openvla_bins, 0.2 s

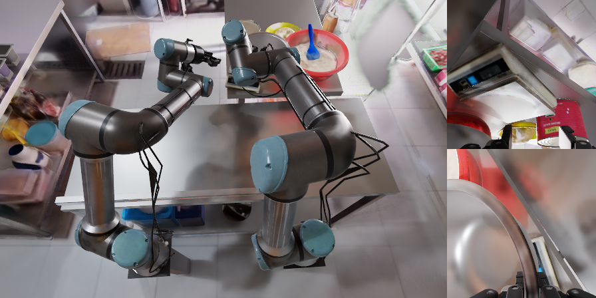R 118 -348 1055, 28 5 96, -48 87 9, 14. L -41 -422 1133, 59 -19 79, -68 -64 36, 53. Camera 1056, -2 -48 -88

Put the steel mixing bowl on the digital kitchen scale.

123 110 151 131 121 111 0 128 128 128 128 128 128 154
